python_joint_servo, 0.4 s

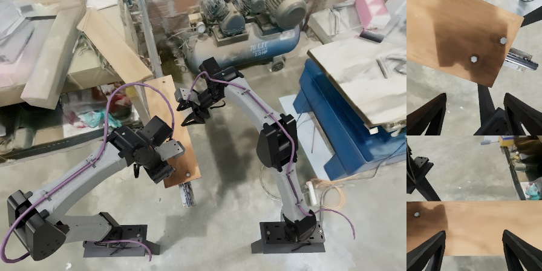R joints 30 135 129 -65 -54 -65, 374 65 912, -24 80 -55, 96 27 -3, 62. L joints -41 78 68 -69 3 14, 193 129 886, 11 -16 -98, -83 -57 0, 63. Camera -90 -15 1625, 47 1 -88, -2 -100 -2
right.servo_j([0.524, 2.350, 2.257, -1.142, -0.940, -1.127])
right.gripper.move(0.062)
left.servo_j([-0.719, 1.366, 1.186, -1.201, 0.052, 0.244])
left.gripper.move(0.063)

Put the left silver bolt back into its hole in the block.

right.servo_j([0.524, 2.336, 2.265, -1.128, -0.970, -1.124])
right.gripper.move(0.063)
